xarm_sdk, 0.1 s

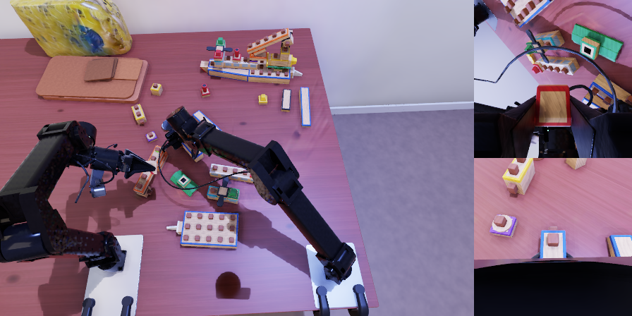R 421 182 23, 52 46 -71, 67 -74 1, 31. L 226 209 156, 10 -83 -54, 56 50 -66, 31. Camera -110 -43 851, 47 2 -88, 4 -100 0
right.set_servo_cartesian([421.1, 181.9, 23.3, 179.3, -44.4, 42.6])
right.set_gripper_position(304)
left.set_servo_cartesian([225.7, 209.0, 155.9, -129.4, 30.9, 164.2])
left.set_gripper_position(300)

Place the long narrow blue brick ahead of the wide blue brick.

right.set_servo_cartesian([415.2, 180.4, 59.6, 180.9, -47.0, 45.2])
right.set_gripper_position(0)
left.set_servo_cartesian([220.2, 205.7, 171.0, -136.5, 32.6, 158.4])
left.set_gripper_position(0)
